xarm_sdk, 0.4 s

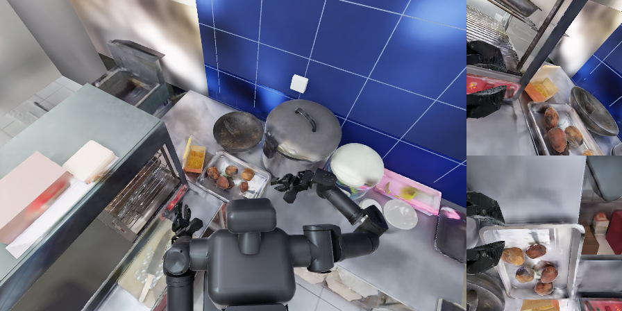R 436 -183 158, 28 49 -82, 45 69 57, 27. L 320 312 209, 94 10 -34, -19 -66 -72, 24. Camera -171 39 1419, 55 0 -84, -3 -100 -2
right.set_servo_cartesian([435.9, -183.0, 157.6, 145.3, -1.6, 147.7])
right.set_gripper_position(245)
left.set_servo_cartesian([320.3, 311.6, 208.9, -115.2, -36.9, -68.2])
left.set_gripper_position(218)

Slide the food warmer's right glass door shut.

right.set_servo_cartesian([434.4, -188.6, 151.6, 146.4, -1.5, 147.5])
right.set_gripper_position(249)
left.set_servo_cartesian([249.2, 388.3, 261.6, -106.4, -57.0, -47.2])
left.set_gripper_position(133)
